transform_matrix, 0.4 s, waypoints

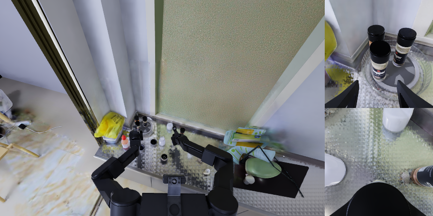R 558 -65 70, 52 24 -82, 43 -90 1, 38. L 593 243 130, 91 7 -41, 8 -100 1, 50. Camera -110 68 1275, 64 -2 -77, 0 -100 3
right matrix: 0.739 0.426 0.521 0.558 0.352 -0.905 0.241 -0.065 0.574 0.005 -0.819 0.070; gripper: 0.038
left matrix: 0.404 0.083 0.911 0.593 0.040 -0.997 0.073 0.243 0.914 0.007 -0.406 0.130; gripper: 0.050

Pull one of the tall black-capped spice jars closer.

right matrix: 0.744 0.420 0.519 0.560 0.340 -0.907 0.247 -0.065 0.575 -0.008 -0.818 0.066; gripper: 0.052
left matrix: 0.435 0.052 0.899 0.585 0.029 -0.999 0.044 0.218 0.900 0.007 -0.436 0.130; gripper: 0.051
